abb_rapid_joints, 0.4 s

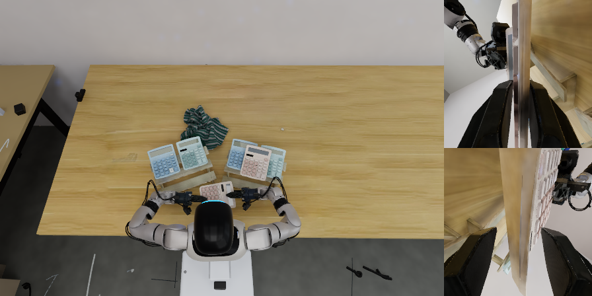R joints -19 -55 34 3 -94 -49 -42, 234 -50 100, 8 96 -28, -46 28 84, 39. L joints -22 63 -45 -1 86 -44 46, 210 62 106, 4 -97 -23, 40 23 -89, 12. Camera -166 -20 1192, 51 0 -86, 0 -100 0
T_ROB_R: MoveAbsJ [-19.3,-55.4,34.2,3.4,-94.2,-48.8,-42.4], vmax, fine, tool0;
T_ROB_R: g_MoveTo 39.4;
T_ROB_L: MoveAbsJ [-22.3,63.0,-45.2,-0.8,86.3,-43.7,46.1], vmax, fine, tool0;
T_ROB_L: g_MoveTo 11.7;

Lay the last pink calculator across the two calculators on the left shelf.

T_ROB_R: MoveAbsJ [-19.7,-55.5,34.3,3.7,-94.2,-49.4,-43.2], vmax, fine, tool0;
T_ROB_R: g_MoveTo 45.8;
T_ROB_L: g_MoveTo 0.3;
